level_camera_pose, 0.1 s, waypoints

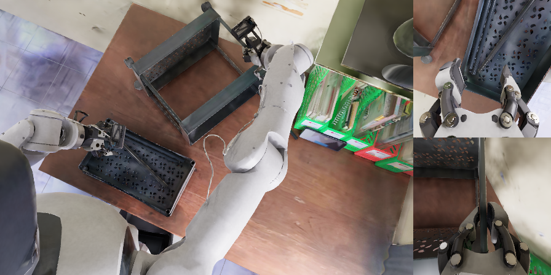R 139 872 511, -38 69 62, 77 -14 62, 13. L -290 918 194, 48 87 8, -12 16 -98, 65. Camera 1070, 1 98 22, 100 -1 0
R535718378462569562577486562013 L427730298548587508488516402065

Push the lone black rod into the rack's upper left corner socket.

R535720377463570561576486563000 L434730293545590499472513405056
